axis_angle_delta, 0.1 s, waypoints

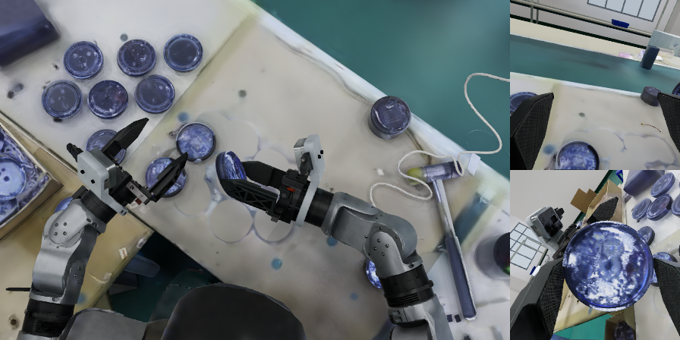R 243 76 154, 8 99 -6, 56 -9 -82, 64. L 258 187 154, 91 -42 1, -41 -88 23, 77. Camera 91 1 973, 20 6 -98, 30 -95 0

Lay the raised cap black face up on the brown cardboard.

right position: 4.6 -1.7 6.9; rotation: 0.85 0.52 -0.06 33.6; gripper: 4.0
left position: 0.7 -5.1 4.2; rotation: -0.16 -0.70 -0.70 33.8; gripper: 7.8
